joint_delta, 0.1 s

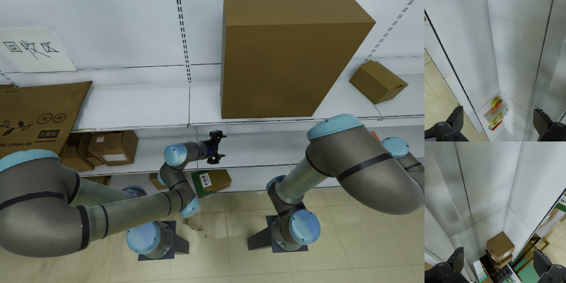R joints 14 -88 119 -62 -48 -219, 358 -452 978, 49 78 -38, -59 -3 -81, 88. L joints 28 -102 145 -185 -85 56, 362 -30 1003, 47 -64 -61, 71 -13 69, 88. Camera -87 43 1757, 53 -2 -85, -5 -100 -1

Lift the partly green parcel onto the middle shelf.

R499509519473494501500 L493522511476505494500
